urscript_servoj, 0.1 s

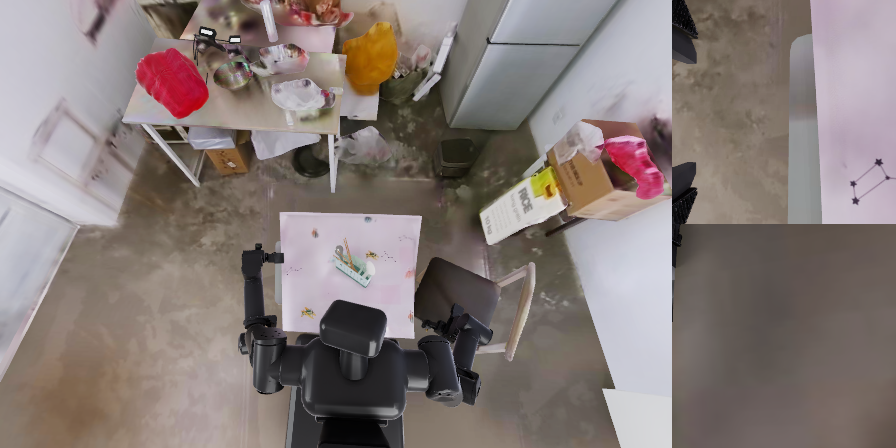R joints 13 -22 -27 -83 -44 82 -7, 147 -426 365, -2 16 -99, -52 -85 -13, 82. L joints -26 26 -179 56 103 -6 -64, 453 465 528, 24 20 -95, -96 -6 -26, 82. Camera 30 36 1889, 43 3 -90, 4 -100 -1
servoj([0.2286, -0.3807, -0.4729, -1.4410, -0.7593, 1.4355, -0.1155]) # right
rq_move(0) # right
servoj([-0.4617, 0.4538, -3.1299, 0.9792, 1.7931, -0.1080, -1.1217]) # left
rq_move(0) # left

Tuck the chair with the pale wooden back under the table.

servoj([0.1965, -0.3624, -0.4971, -1.4381, -0.7596, 1.4364, -0.1430]) # right
